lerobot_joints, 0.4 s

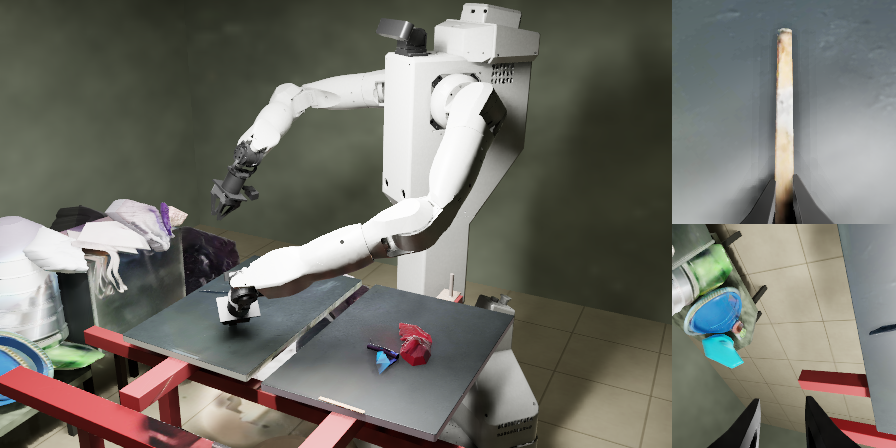R joints -78 -46 94 101 57 48 68, 643 -162 202, 44 -18 -88, -33 88 -35, 24. L joints 53 38 -73 -59 24 -1 62, 666 173 20, -2 -67 -75, -100 2 1, 9. Camera 949 1773 875, -31 -89 -34, -94 33 0
{"right_j1.pos": -77.8, "right_j2.pos": -45.6, "right_j3.pos": 94.1, "right_j4.pos": 101.2, "right_j5.pos": 57.0, "right_j6.pos": 48.3, "right_j7.pos": 68.1, "right_grip.pos": 27, "left_j1.pos": 52.7, "left_j2.pos": 38.2, "left_j3.pos": -73.3, "left_j4.pos": -58.7, "left_j5.pos": 23.7, "left_j6.pos": -0.8, "left_j7.pos": 62.2, "left_grip.pos": 10}

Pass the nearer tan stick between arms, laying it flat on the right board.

{"right_j1.pos": -77.9, "right_j2.pos": -46.1, "right_j3.pos": 94.0, "right_j4.pos": 100.6, "right_j5.pos": 57.4, "right_j6.pos": 48.2, "right_j7.pos": 67.7, "right_grip.pos": 28, "left_j1.pos": 52.6, "left_j2.pos": 37.6, "left_j3.pos": -73.5, "left_j4.pos": -57.9, "left_j5.pos": 23.6, "left_j6.pos": -1.3, "left_j7.pos": 62.1, "left_grip.pos": 5}
